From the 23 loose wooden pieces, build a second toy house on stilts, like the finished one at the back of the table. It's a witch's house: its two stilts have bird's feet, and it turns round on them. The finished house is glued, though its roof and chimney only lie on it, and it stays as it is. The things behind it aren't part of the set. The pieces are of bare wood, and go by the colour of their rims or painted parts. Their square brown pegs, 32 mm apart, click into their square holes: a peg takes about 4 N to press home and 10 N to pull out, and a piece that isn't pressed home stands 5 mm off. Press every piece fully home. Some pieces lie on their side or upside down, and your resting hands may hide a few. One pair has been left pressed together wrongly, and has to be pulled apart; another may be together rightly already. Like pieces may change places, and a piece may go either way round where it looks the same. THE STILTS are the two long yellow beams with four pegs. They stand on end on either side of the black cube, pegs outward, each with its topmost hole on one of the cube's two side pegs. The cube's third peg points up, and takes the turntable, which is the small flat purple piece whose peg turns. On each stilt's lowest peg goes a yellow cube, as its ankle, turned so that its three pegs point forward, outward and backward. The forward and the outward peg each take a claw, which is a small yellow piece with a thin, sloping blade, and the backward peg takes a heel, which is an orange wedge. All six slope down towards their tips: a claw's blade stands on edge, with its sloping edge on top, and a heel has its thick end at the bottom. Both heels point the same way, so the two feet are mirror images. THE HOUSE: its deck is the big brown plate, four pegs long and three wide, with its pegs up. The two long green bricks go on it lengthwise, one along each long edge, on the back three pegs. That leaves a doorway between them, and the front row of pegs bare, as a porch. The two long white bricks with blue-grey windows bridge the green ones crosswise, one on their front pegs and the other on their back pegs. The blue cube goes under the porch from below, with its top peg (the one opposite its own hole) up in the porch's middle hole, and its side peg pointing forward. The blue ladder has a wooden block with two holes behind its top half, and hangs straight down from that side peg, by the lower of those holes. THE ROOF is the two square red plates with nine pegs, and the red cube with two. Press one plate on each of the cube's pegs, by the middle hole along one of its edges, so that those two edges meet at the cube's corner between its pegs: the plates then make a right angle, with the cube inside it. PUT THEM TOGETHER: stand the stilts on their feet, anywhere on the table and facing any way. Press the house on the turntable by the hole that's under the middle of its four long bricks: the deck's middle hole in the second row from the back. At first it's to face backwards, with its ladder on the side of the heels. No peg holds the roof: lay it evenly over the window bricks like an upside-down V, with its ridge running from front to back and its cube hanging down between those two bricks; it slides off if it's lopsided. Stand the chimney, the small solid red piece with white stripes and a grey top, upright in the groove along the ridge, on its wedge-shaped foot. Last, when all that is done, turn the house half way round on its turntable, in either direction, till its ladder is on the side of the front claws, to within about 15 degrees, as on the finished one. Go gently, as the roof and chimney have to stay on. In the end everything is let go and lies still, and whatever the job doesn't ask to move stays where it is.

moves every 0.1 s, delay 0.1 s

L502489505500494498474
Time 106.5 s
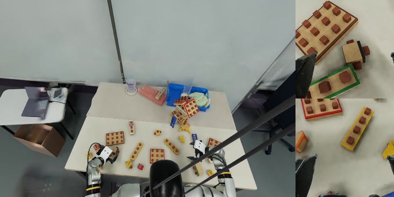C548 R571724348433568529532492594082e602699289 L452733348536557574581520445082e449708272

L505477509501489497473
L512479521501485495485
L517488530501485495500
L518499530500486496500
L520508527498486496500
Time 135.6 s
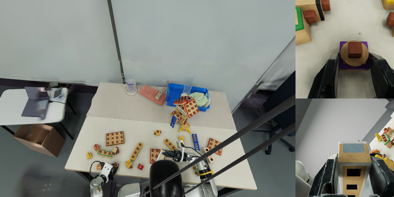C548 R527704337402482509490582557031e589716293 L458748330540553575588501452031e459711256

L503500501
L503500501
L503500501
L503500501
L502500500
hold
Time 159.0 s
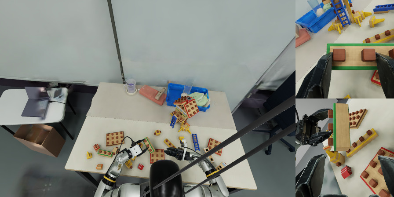C548 R534717346408520533536574557060e597706291 L504713353575520563555536424045e452714284

R502502500 L460489495489480498490
L460490496488480498490
Re497505500 L460494497488480498490
Re497505500 L459497499487480498490e491484490
L457502502487480498490e490483494
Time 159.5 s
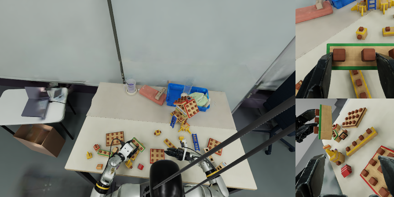C548 R535717346408520533536574556060e597706291 L487709351554530579577522440045e449709277

R501502500 L458504504487481498490
L458508508487479497490
L458511509486479498490
L460515512487479497490
L461519513486479497490
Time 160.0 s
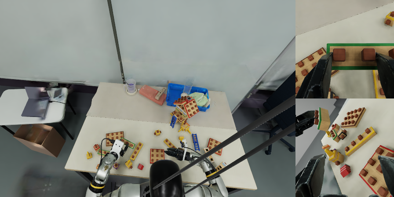C548 R535718346408521534537574556060e597707291 L471711354531543585592511461045e446705278

L463520515486479497490
L465524514484479498490
L465525513484479498490
L465526513484480498490
L466526512485480497490
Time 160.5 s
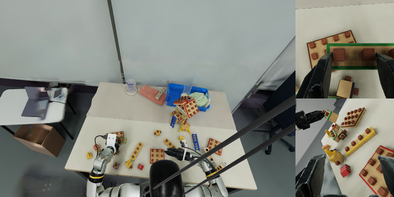C548 R535718346408521534537574556060e597707291 L457718362507557582599503490045e446704288

L469523510487482498490e499490517
L477519506489486498490e498490511
L483517505491489498490
L486512506494491498490
L485511505495492499490
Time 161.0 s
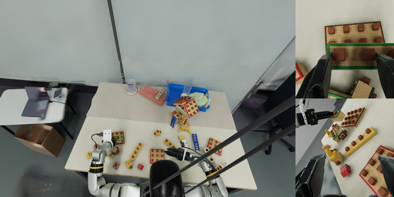C548 R535718346408521534537574556060e597707291 L447726366492569572599500511045e446702295

L487510503496493499490
L488508503497494500490
L492507501499496500490
L494507501
L496507500
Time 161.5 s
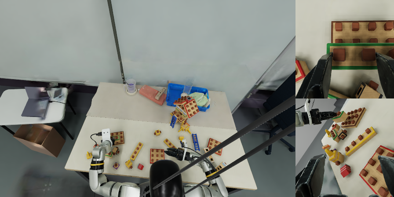C548 R535718346408521534537574556060e597707291 L444730367488573567598500518045e447702298

L497507501
Re497505501 L496505500
Re497505501 L496501500
L496500500
L496499500
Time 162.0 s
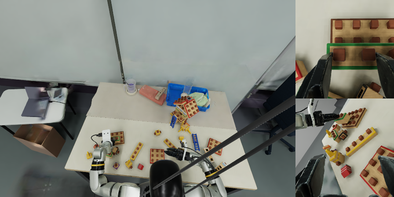C548 R535718346408521534537574556060e596709291 L444732368488573568598500518045e447703297

L496499500
L496499500
L496499500
L497499500
L498499500
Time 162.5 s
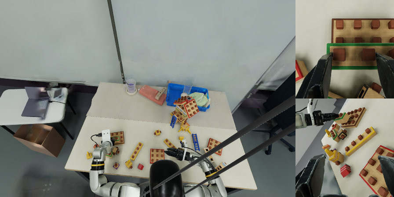C548 R535718346408521534537574556060e596708291 L443732368487573568598499519045e447703297

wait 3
L499502499
L499505499
L499507500
L500505501
L501504500
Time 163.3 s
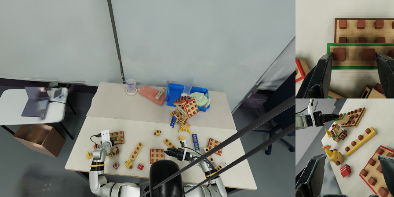C548 R535718346408521534537574556060e596709291 L442733367486572568598500520045e447703296

L502503500
L502502500
L502502500
L503502500
L502501500
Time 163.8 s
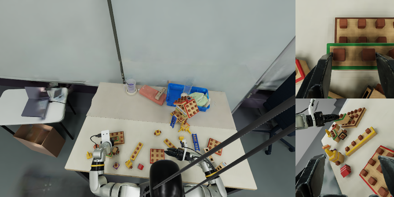C548 R535718346408521534537574556060e596709291 L442734367486572568598500520045e447703296

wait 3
L502501500499501500490
L503501499
L503501499
hold
hold
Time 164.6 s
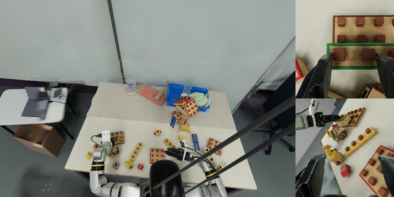C548 R535718346408521534537574556060e596709291 L443735367487573567598500519045e447704296

hold
hold
L501500499
L501500498501500499490
L500500498
hold
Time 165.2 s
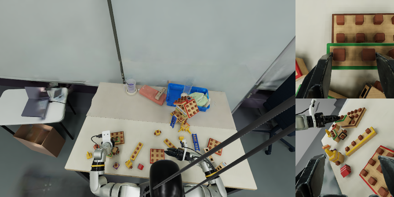C548 R535718346408521534537574556060e596709291 L443735367487573567598500519045e447704296

L500499501
hold
L500501500
L499502500
L500503500
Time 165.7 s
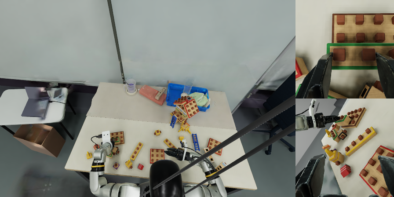C548 R535718346408521534537574556060e596709291 L443735366487573567598500519045e447704295

L499503500
L499505499
L499505499
L499505499
L499505498
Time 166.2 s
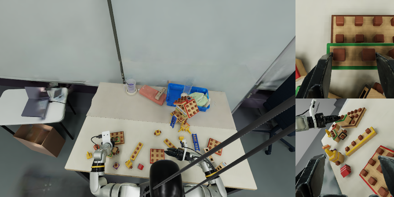C548 R535718346408521534537574556060e596709291 L443735367488572569598499519045e447705295

L499505498
L499505498
L499505498
L499505497
L500505497
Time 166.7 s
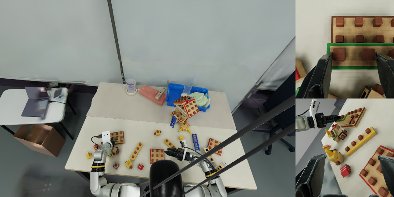C548 R535718346408521534537574556060e596709291 L443735367488571569598499519045e447705295

L500504497
L500497499
L501490501
L501490501
L501489504
L499490504
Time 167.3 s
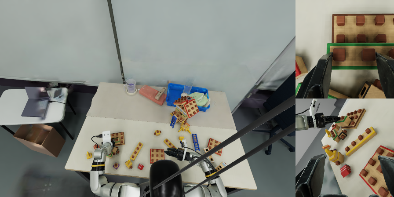C548 R535718346408521534537574556060e596709291 L444736366487575565598500518045e447704296

L498490504
L498492504503500500490
L498494503503500500490
L498496503
L498497503
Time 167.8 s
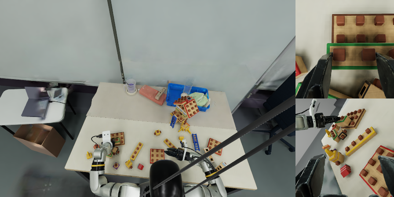C548 R535718346408521534537574556060e596709291 L444736366488575565598500518045e447704296

L498495504503499500490
L498494504
L498493504
L499493504503500500490
L499493504
L499493504
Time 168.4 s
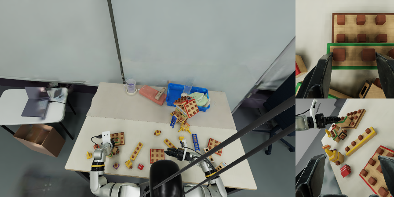C548 R535718346408521534537574556060e596709291 L444736366488575566598499518045e447704296

L498494503
L499496503
L500497502
hold
hold
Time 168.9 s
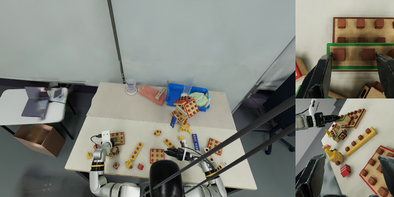C548 R535718346408521534537574556060e596709291 L443735367488573567598499519045e447704296

hold
L501496499
L501493498501501501490
L502495497
L503500497
L502505497
